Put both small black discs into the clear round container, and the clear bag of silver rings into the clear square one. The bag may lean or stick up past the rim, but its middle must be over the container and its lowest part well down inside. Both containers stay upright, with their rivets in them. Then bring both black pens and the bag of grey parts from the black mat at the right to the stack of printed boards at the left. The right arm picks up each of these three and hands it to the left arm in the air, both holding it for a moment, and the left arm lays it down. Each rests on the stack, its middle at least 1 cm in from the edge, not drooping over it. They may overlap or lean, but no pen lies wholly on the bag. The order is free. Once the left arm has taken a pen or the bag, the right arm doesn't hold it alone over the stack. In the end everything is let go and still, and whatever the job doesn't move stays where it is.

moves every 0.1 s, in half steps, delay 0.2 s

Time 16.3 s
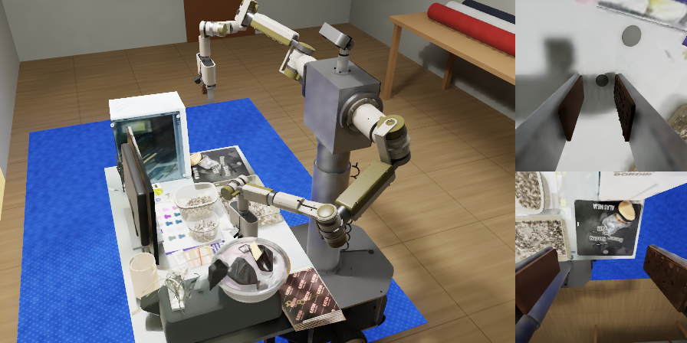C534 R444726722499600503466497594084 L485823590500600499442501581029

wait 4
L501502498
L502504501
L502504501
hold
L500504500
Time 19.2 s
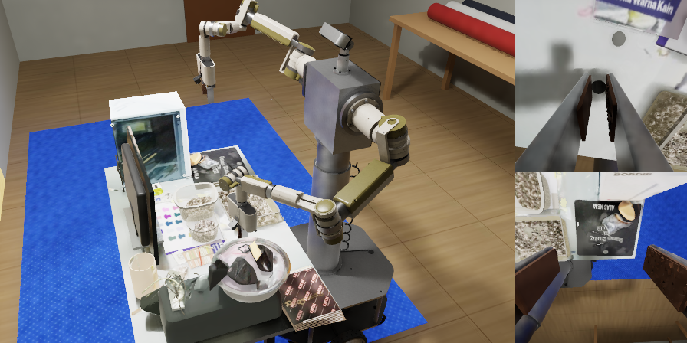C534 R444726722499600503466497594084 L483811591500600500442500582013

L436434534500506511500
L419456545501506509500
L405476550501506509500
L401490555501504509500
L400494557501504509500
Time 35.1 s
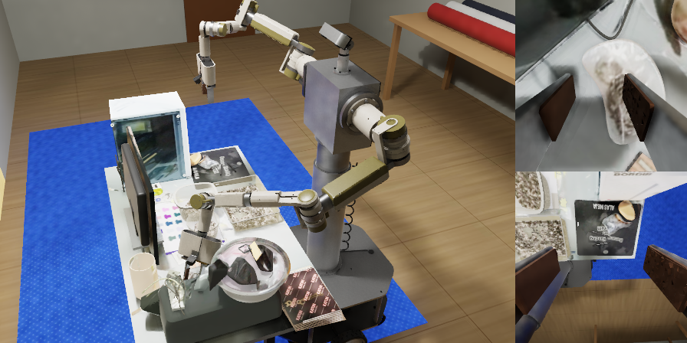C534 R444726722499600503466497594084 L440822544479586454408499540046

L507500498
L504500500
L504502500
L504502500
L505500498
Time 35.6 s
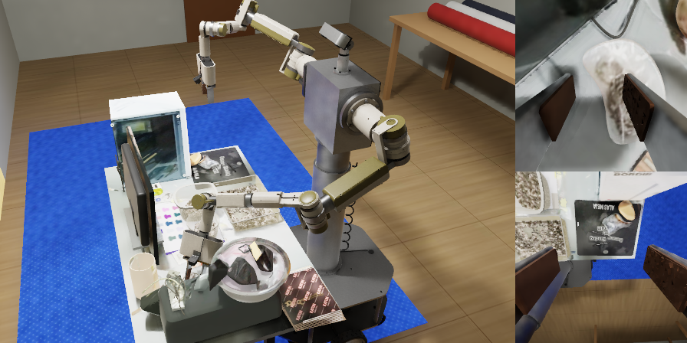C534 R444726722499600503466497594084 L441822544479586454408499540046

L507500498
L507502498
L504502500
L504500500
L506500500
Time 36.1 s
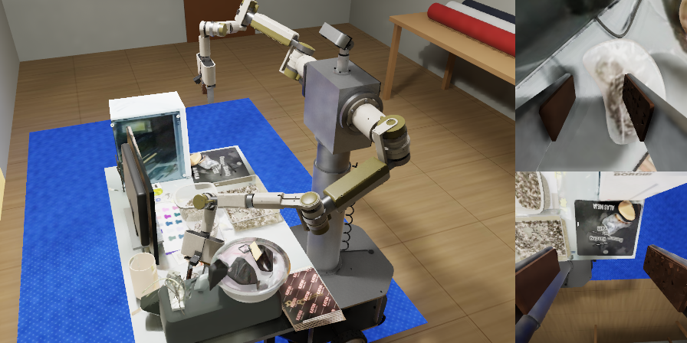C534 R444726722499600503466497594084 L442822544479586454408499540046

L504502500
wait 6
L500498500
L498496499
hold
hold
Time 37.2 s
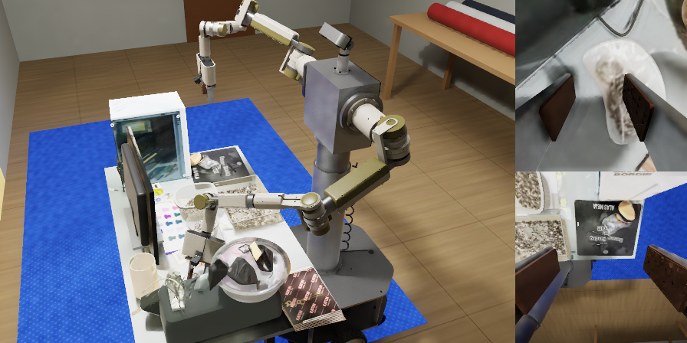C534 R444726722499600503466497594084 L443822544479587454408499540046

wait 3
L500482500
L500466500
L487480500505490498538
L475496499511480498538
L467500503514474497517
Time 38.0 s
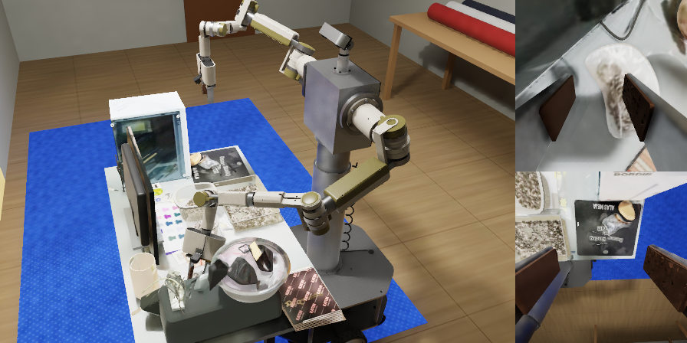C534 R444726722499600503466497594084 L443819543482588455407500537067

L467500503515474495500
L473500505510480497500
L480500503507484498500
L490500505504492500500
L497500503
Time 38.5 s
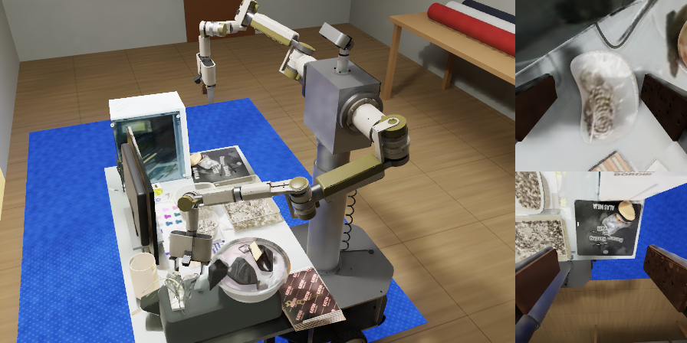C534 R444726722499600503466497594084 L437819543494593463402501517084

hold
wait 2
L496508500500504500500
L491518501501510498500
L495522502501508498500
L499520504
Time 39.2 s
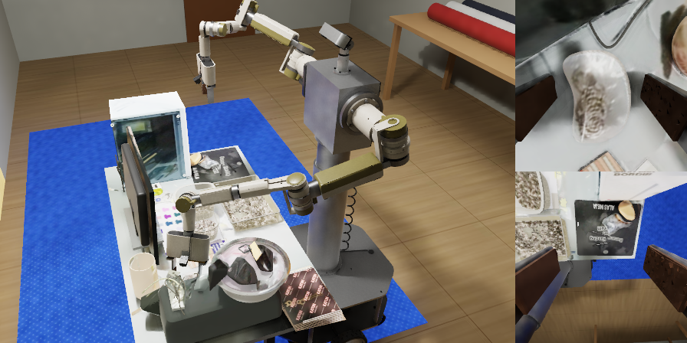C534 R444726722499600503466497594084 L435820543493593463402501520084

L500512500
hold
hold
hold
hold
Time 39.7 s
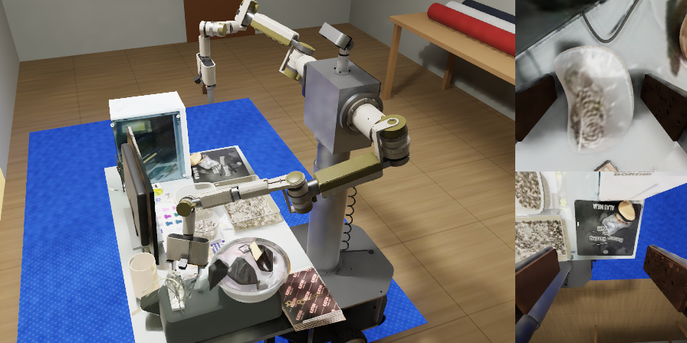C534 R444726722499600503466497594084 L435823543493593463402501521084

L501502503
hold
L502502501497498501500
L504504501
L501504503
L500504500
L500504500
L500504500
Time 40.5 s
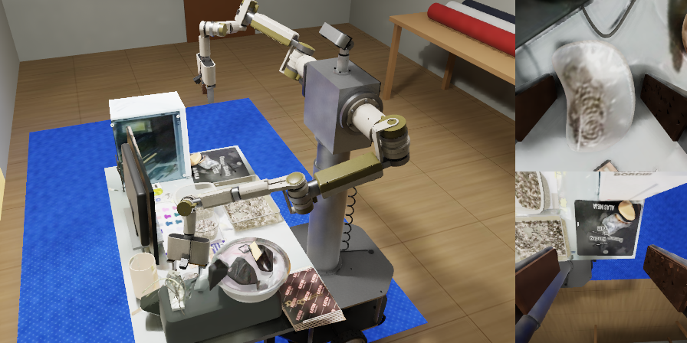C534 R444726722499600503466497594084 L435824544492592463402500521084

L500500500
L500500500
L500500500
L502498501
hold
L500500500500500500483
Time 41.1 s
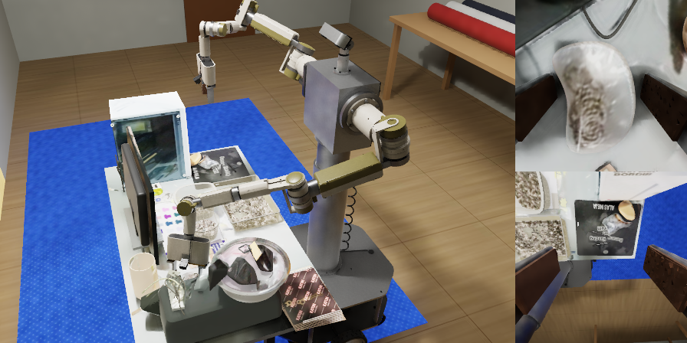C534 R444726722499600503466497594084 L435824544492592462402500521083

L500500500500500500483
L500486500500500500494
L500472500500500500495
L504450501500500500495
L506432502
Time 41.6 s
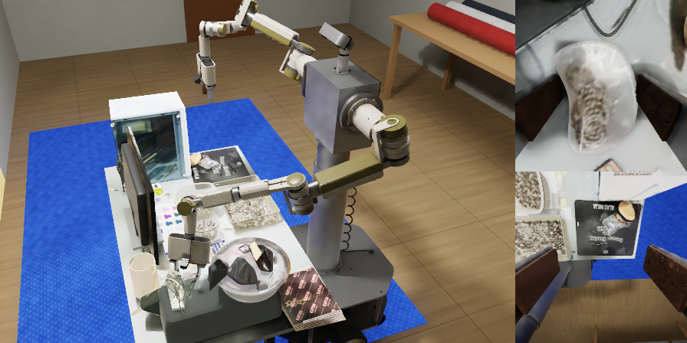C534 R444726722499600503466497594084 L435822544493592463402501521071

L501454496499500502506
L498486495
L501500498
hold
hold
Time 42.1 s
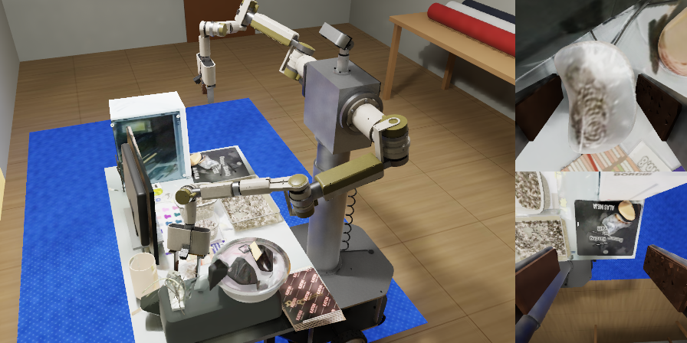C534 R444726722499600503466497594084 L436813545492592463402500521071

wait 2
R498528506500514500500 L498478523500512500500
R496558511500526500500 L497458548500524500500
R495586519499536497500 L494440568499536502500
R494600523499544497500 L495432583499544504500
R494610528499548497500 L494436598499550504500
R494616528499550497500 L493444606497552503500
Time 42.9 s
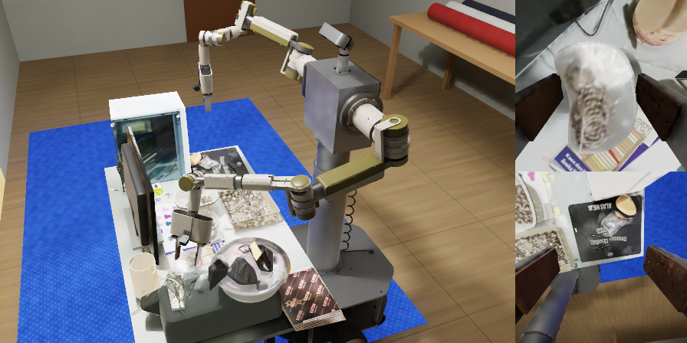C534 R442741725500600502492498600084 L435802559482592466410499545071

R494620528501550498500 L493458617497550503500
R494616528501550498500 L494472619499550502500
R496618528499550497500 L494482626499550502500
R496618528499550497500 L492490625499548504500
R494618528499550497500 L493494628499550502500
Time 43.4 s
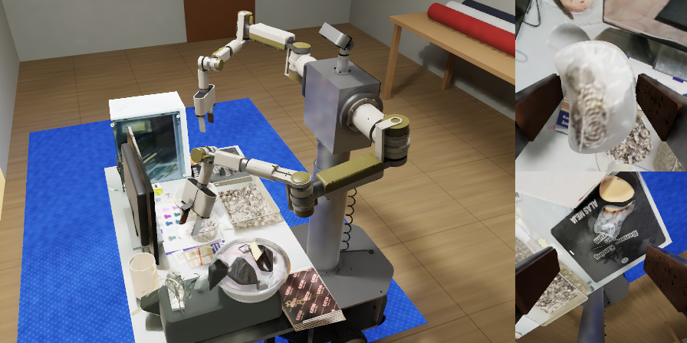C534 R439772731501600499539500592084 L433792589466591476441499581071

R494620528499550497500 L496496626497550501500
R491616529501536496500 L495496628499548504500
R490610526501522496500 L496496631499548502500
R491590520501510498500 L497498625497548501500
R492576516 L497498625499548502500
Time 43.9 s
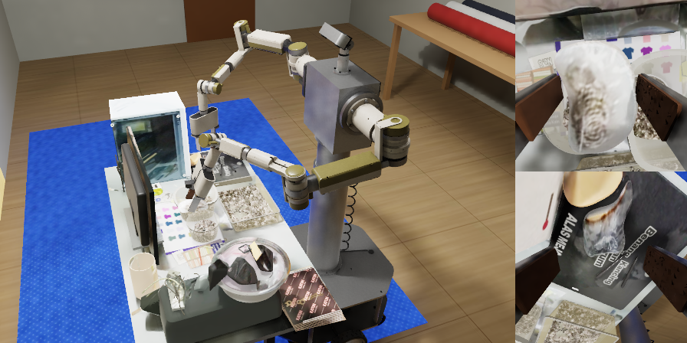C534 R435802737501600498570501571084 L431790623457590493484500599071

R493558512 L497534606499538502500
R497540508 L499570578499528502500
R499520504 L503584544500516500500
R499506502 L503582514
L504562501
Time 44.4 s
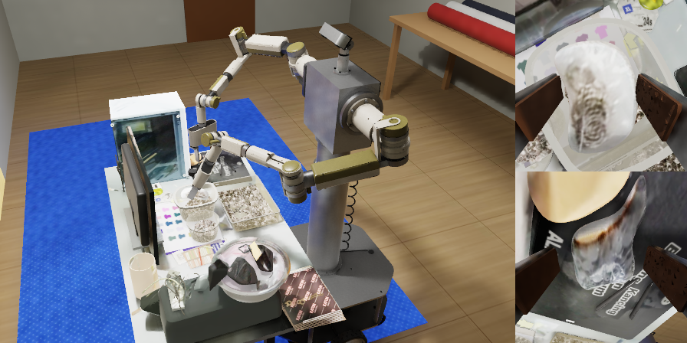C534 R434815740502600498571500570084 L430801648455589507516500599071

L503546499
L502522501
L502508501
hold
hold
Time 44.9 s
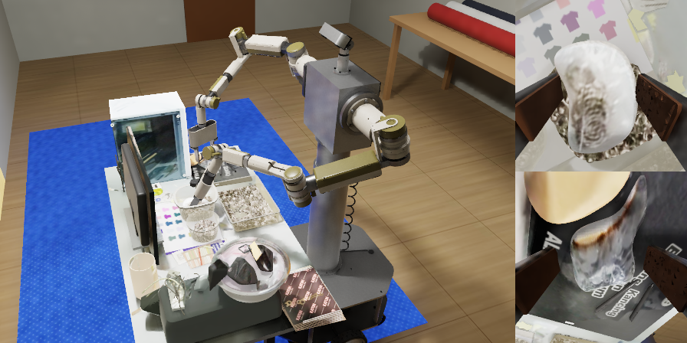C534 R434815740502600498571500570084 L430812647455589507516500599071

R502512505499498502500 L500500500500500500514
R504524512499494502500 L500500500500500500508
R505528510 L500476500
R503528503 L500452500
R502516501 L497430501
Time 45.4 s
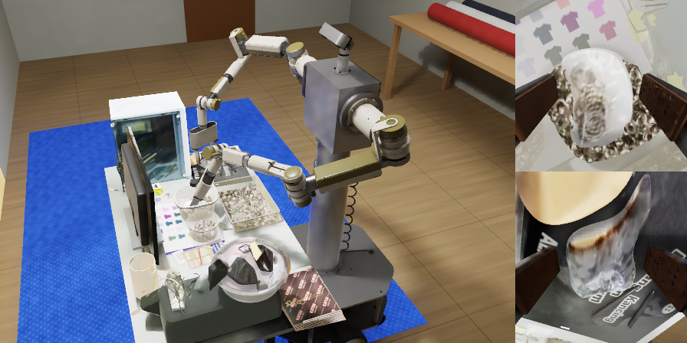C534 R434819741501600498569501572084 L430810647455589507516500599080

R502504501 L496422499
L496424499
L498434499
L498462499
L498490499
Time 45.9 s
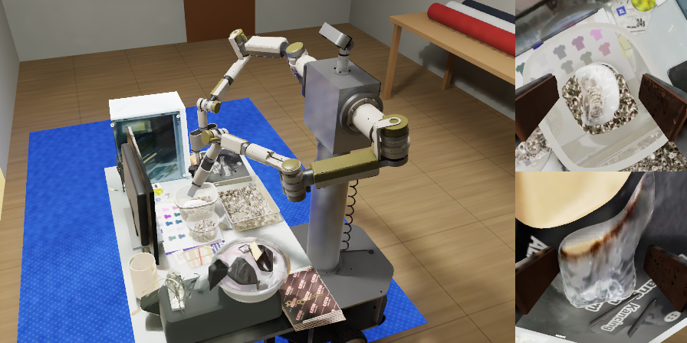C534 R434821741501600498569501572084 L430792648455589507516500599080

L500500500
hold
R500502500
R500504500
R500504500
R501504498
R500506500
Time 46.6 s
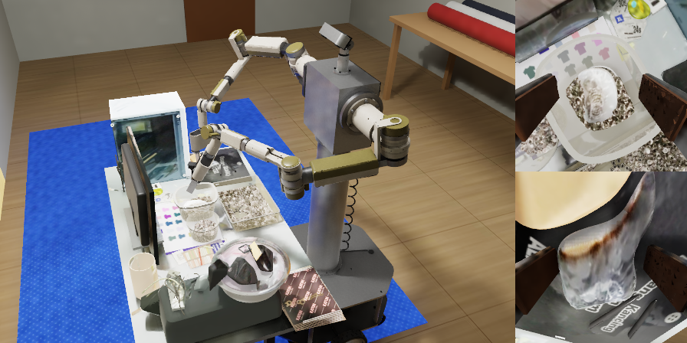C534 R434821741501600498569500572084 L430790648455589507517500599080

R500506500
R500504500
R500504500
R500506500
R501506498
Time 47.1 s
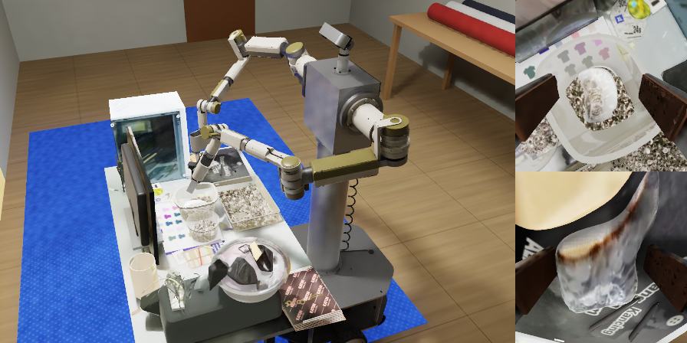C534 R434823741501600498569501572084 L430790648455589507517500599080

R501504498
R500504500
R500504500
R500504500
R500504500501500498484
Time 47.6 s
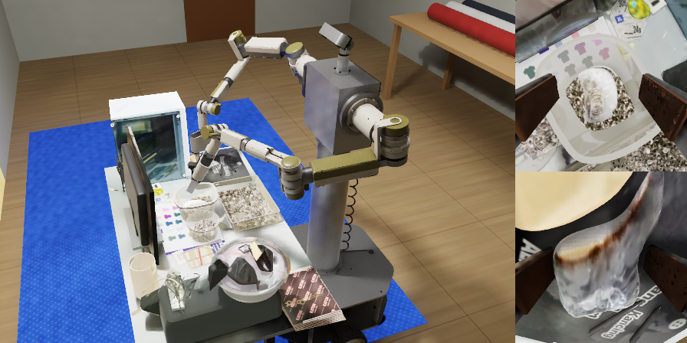C534 R434824741501600498569500572084 L430790648455589507517500599080

R500502500501500498484
R500500500500500500491
R500500500500500500493
R500496500500500500494
R500498500500500500494
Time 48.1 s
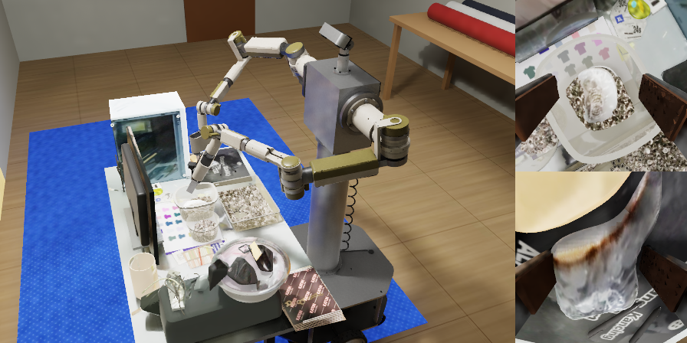C534 R434824742502600499570500572076 L430790648455589507517500599080

R513480477500504500490 L514500486507486494504
R528462453500508500490 L529500474513474488500
R539444429500510500504 L540498461519464484500
R544432416500514500500 L547498453524454481500
R548428405499514502500 L549498448527450478500
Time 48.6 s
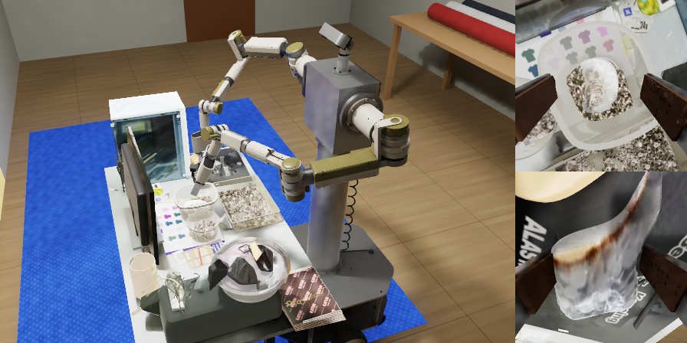C534 R440818733503600499574499568076 L436791643461592508498490599083

R549430401499514502500 L552498447527450478500
R551438395497514501500 L552498445525450477500
R553446392497514501500 L552498447525450477500
R555454386500514500500 L552496445527448478500
R554462383500514500500 L552496445527450478500
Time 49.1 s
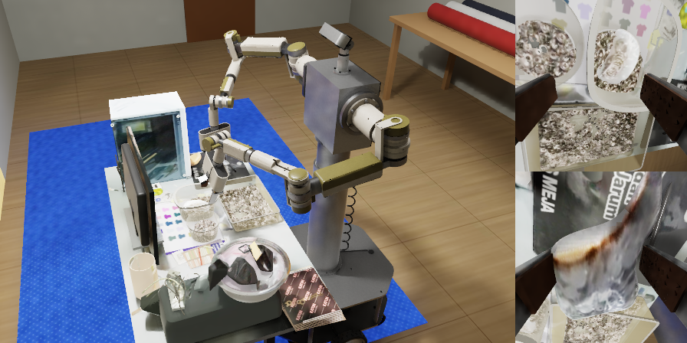C534 R453801707502600498584500555076 L450790630476595517448472581083

R553472379500514500500 L553498443528450476500
R554480377499514502500 L552498445528448476500
R556486378497512501500 L554500445527448478500
R556490378498512499500 L554500445527448478500
R556490378500514500500 L555498444528448476500
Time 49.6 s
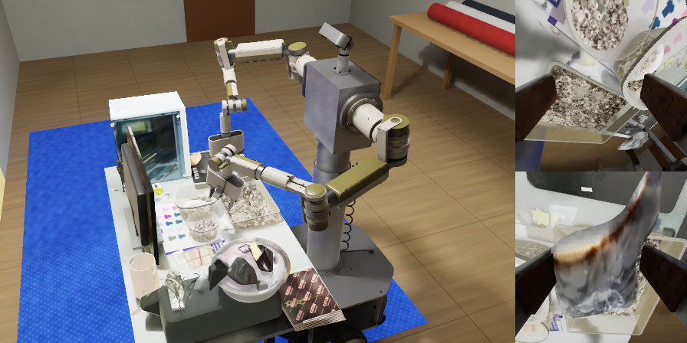C534 R468794676501600497591500542076 L465789617484593533412472538083

R556490376500514500500 L555498444528448476500
R554494377500510500500 L554502452525448477500
R550496382 L552504462525450477500
R545498395 L553506477527452478500
R539498412 L550510486525454479500
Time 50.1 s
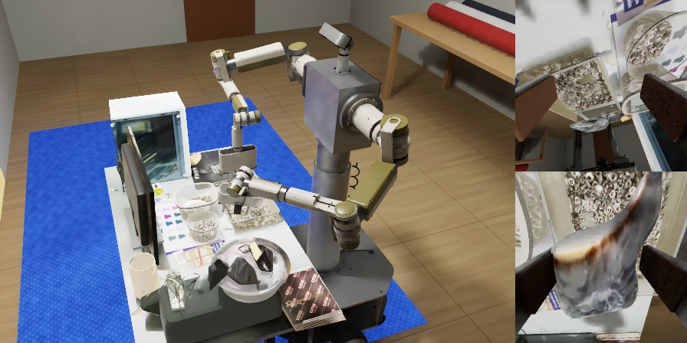C534 R480792644501600497595500532076 L479789605484586549402490485083

R526500435 L555516512513476488500
R521500454 L559524530503494497500
R511500476 L544518536
R505500493 L526514529
L511508517
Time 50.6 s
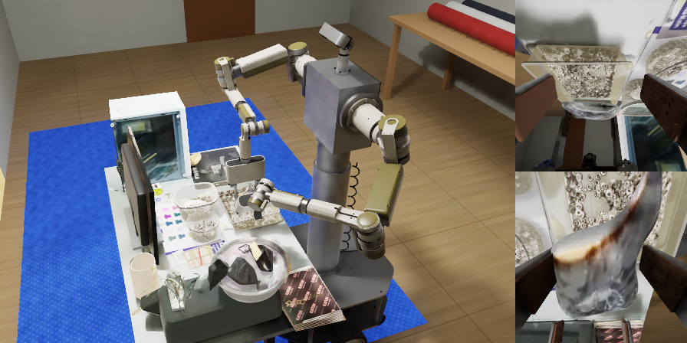C534 R487792629501600497595500532076 L493792609481582554406501465083

L502502505
hold
hold
hold
hold
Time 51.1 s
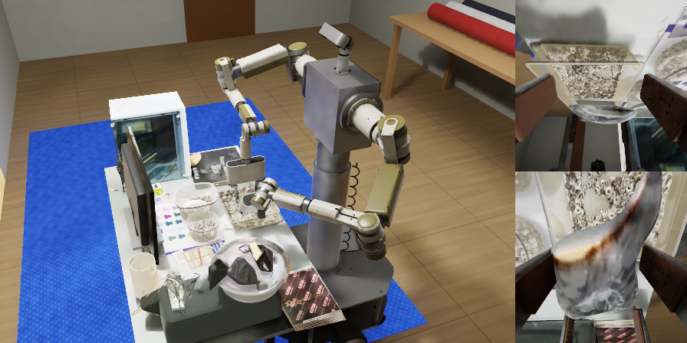C534 R487792629501600497595500532076 L494794611481582554406502465083

L493498512497502501500
L487494523
L482494536
L483498541
L488500538
L491500531
L494500517500500500483
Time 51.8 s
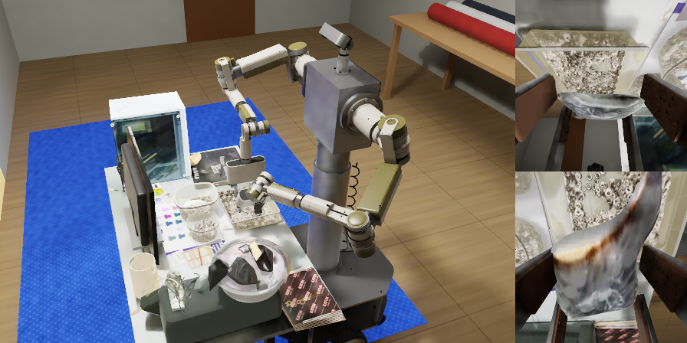C534 R486792629501600497595500532076 L490793619481582553406501465083

L498500506500500500483
L500500500500500500490
L500500500500500500491
L500498500500500500491
hold
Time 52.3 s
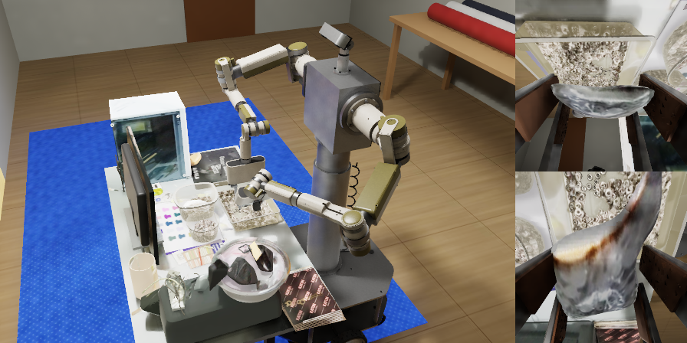C534 R486792629501600497595500532076 L490793621481582553406501466075

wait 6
R498500499500502500514
R498500499500502500510
hold
hold
hold
hold
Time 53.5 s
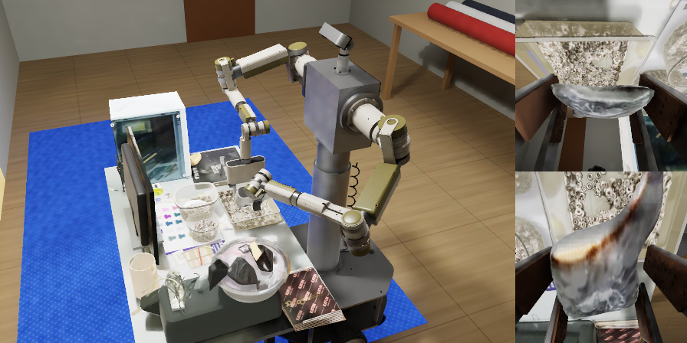C534 R486792629501600497595500532084 L490793621481582553406501465075

R495478513500502500500 L521508478
R488454526500506500500 L542514456
R466472562502508501500 L559522432500496500490
R453500593502508501500 L572524420
R449512609500510500500 L579528412
R448512613500510500500 L581528408501496498490
R446512617502510501500 L583530407
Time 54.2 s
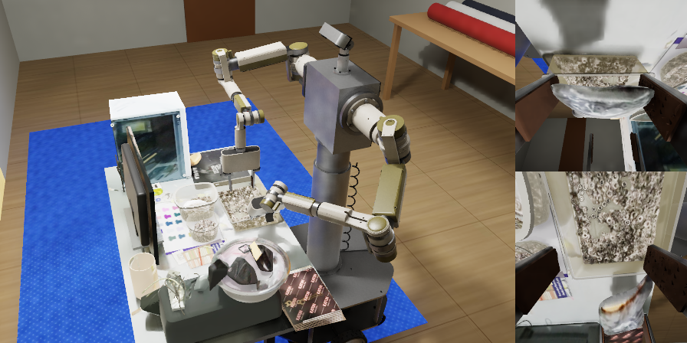C534 R479788646501600498597500526084 L505798604480582553406500465075

R446514617502510501500 L583530407501494498490
R449516615502508501500 L583528407499494497490
R449518615502510501500 L583528407
R449522615502510501460 L581526406500496500490
R451524616503510499460 L579526401
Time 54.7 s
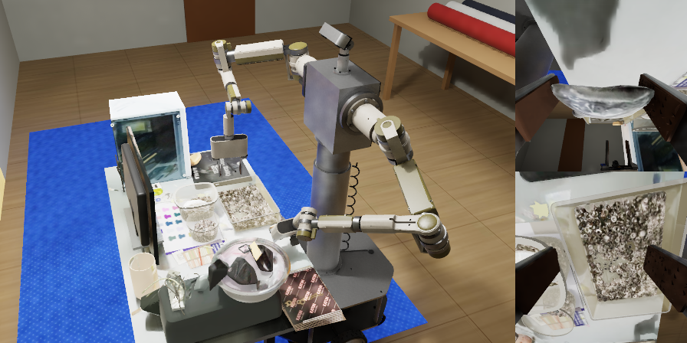C534 R465791676500600499598501517084 L527805581479582553407500463075

R453528615501510498481 L573522395501492498490
R453532615500510500495 L565518392499488497490
R453538615502512501500 L553514385499488497490
R456540614502512501500 L544510382501488498490
R468548610503510499500 L524508377501480498490
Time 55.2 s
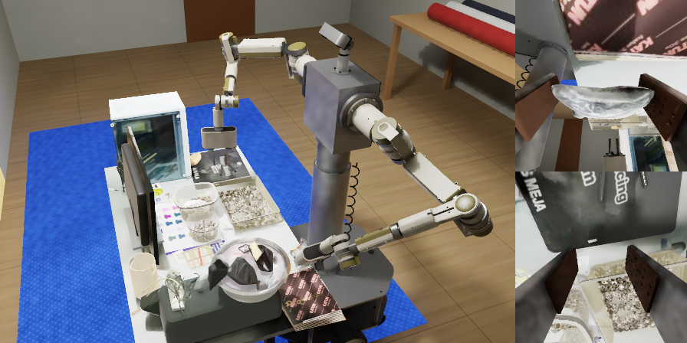C534 R452799706500600499600500509046 L544809554475582552409500458075

R478554607503510499500 L510508374499476497490
R501556584502506501500 L493510380498474499490
R520556563 L479510384500470500490
R523546541 L480518405500478500490
R522534527 L483526424500486500490
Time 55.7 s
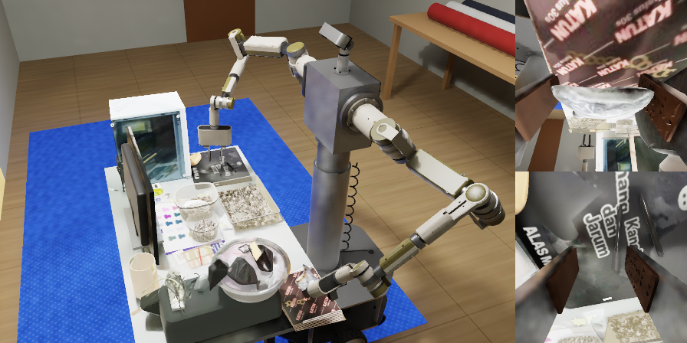C534 R449812728499600500600501503046 L545812522465582545421501438075

R513518511 L492526448500494500490
R505506504 L495524466
L497514484
L499504497
hold
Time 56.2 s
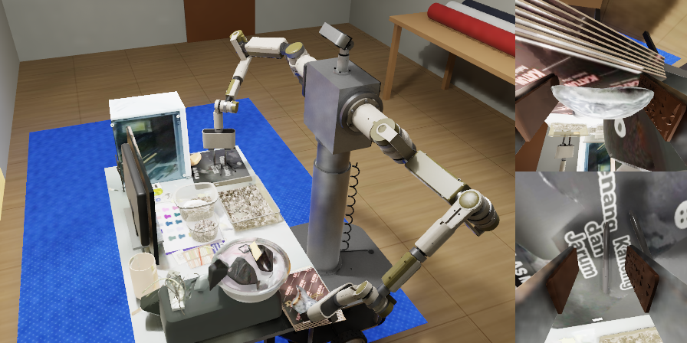C534 R452817732499600501600501503046 L543817509462582543425500434075

hold
R506508502501498498474 L500500500500500500514
R515518501499496497474 L500500500500500500510
R513522500498498499490 L502482501
R506522502 L504462501
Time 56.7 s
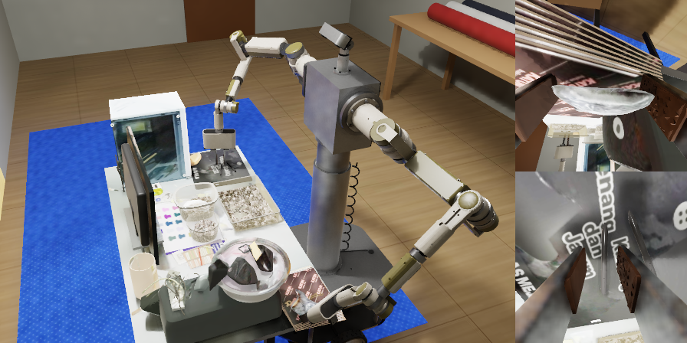C534 R453818732500600500600500505023 L543817509462582543425500434084

R502512501 L503454499
L503454499
L501474498
L499492497
hold
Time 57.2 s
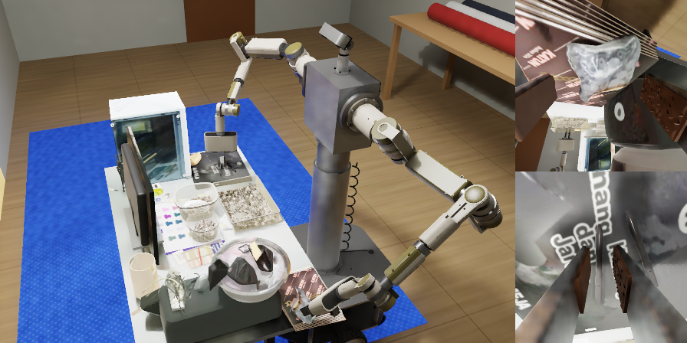C534 R454821732500600500600500505021 L544808509462582543425500434084

hold
R500502500
R500504500
R500506500502500501500
R500506500
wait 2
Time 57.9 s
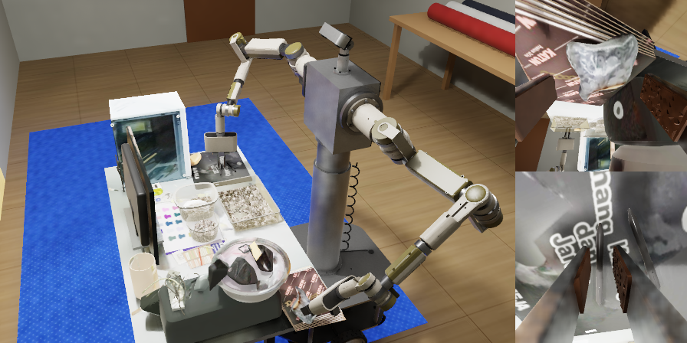C534 R454822732500600500600500505021 L544808509462582543425500434084

R500504500
R500506500
R502506501
R500504500
R500504500
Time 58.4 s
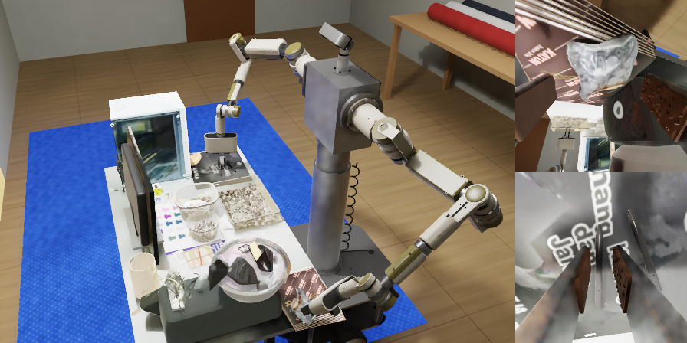C534 R454823732500600501600500505021 L544808509462582543425500434084

R500506500
R500506500
R500504500
R500504500
R500504500500498500480
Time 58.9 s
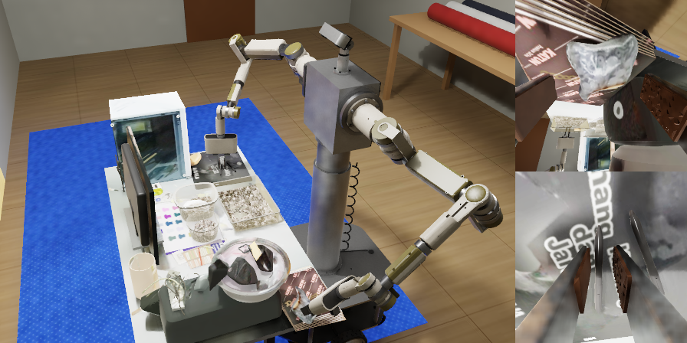C534 R454824732500600501600500505021 L544808509462582543425500434084

R500500500500500500480
R500500500500500500495
R503496499500498500495
R500498500500500500495
R501476479500498500495 L507498533500506500500
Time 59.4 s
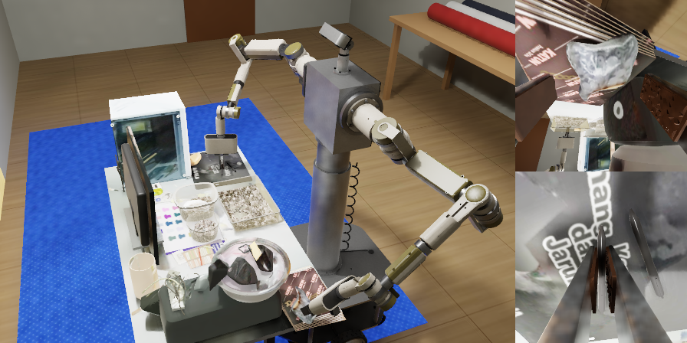C534 R454824732500600501600500506007 L544808509462582543425500434084

R503452458500494500495 L514496565500514500500
R503432433500490500495 L520492597501524498500
R506420421499490502495 L522490613501528498500
R509420405497488501495 L510490623500526500460
R514424399498488499495 L500494626500524500460
R524436389497486501495 L481498627501516503473
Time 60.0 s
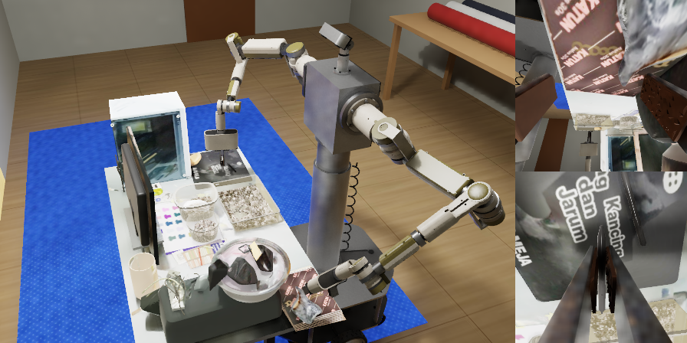C534 R456807715500600501599499513007 L548806535473582550413502450063

R527446386499486502495 L462500625501508503488
R534462385500488500495 L448494617500506500495
R540472380499486502495 L434490614500506500500
R544482382499486502495 L425484605499508502500
R547486379498488499495 L419478604501508503500
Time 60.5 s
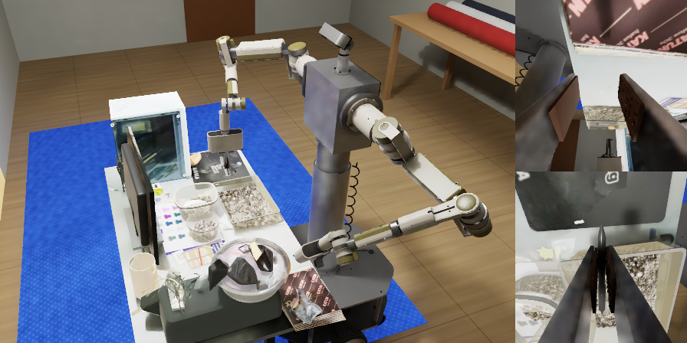C534 R465795686500600501597500525007 L537806566477582552410502457037

R549490379498488499495 L412474600501506503500
R548492381500488500495 L411472597499506502500
R547494383500490500495 L409470596499508502500
R547496385 L409470596501508503500
R541498400 L412472595501506503500
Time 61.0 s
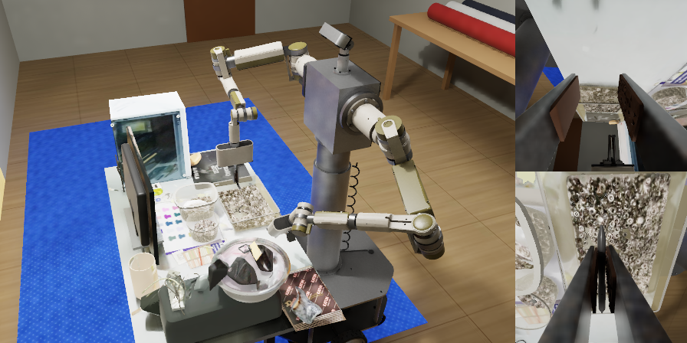C534 R476792655500600500594500534007 L515799592479582553408502461037

R536500415 L414474594499506502500
R527500439 L430480587
R520500456 L444484577
R508500477 L462490556
R504500495 L474492542
